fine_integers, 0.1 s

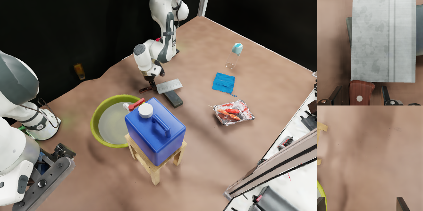R 561 -491 464, 2 2 -100, 18 -98 -1, 88. L 219 166 40, 7 18 -98, 93 -36 0, 53. Camera 842 -366 1004, -41 39 -82, 68 73 0
56138,-49130,46433,-31142,-2779,-344,8800,21916,16558,3969,-24920,-17072,-2528,5323

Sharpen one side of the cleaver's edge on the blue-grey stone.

55751,-48178,46151,-31189,-2925,-247,8800,21806,16229,8747,-25328,-16455,-2408,5244
